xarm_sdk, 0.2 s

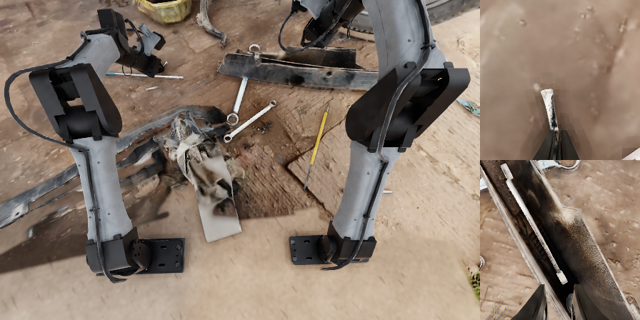R 550 -208 185, 41 23 -88, 77 -60 20, 20. L 623 264 14, 48 -34 -81, -57 -82 1, 4. Camera 55 1 598, 33 -3 -94, -3 -100 2
right.set_servo_cartesian([550.0, -208.2, 185.3, 167.5, -25.1, 57.4])
right.set_gripper_position(172)
left.set_servo_cartesian([622.7, 264.3, 14.1, 179.5, -35.7, -34.5])
left.set_gripper_position(38)

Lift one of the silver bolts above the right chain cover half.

right.set_servo_cartesian([533.9, -193.0, 216.6, 177.1, -29.6, 40.4])
right.set_gripper_position(209)
left.set_servo_cartesian([616.9, 261.7, 2.5, 178.4, -34.3, -34.5])
left.set_gripper_position(0)
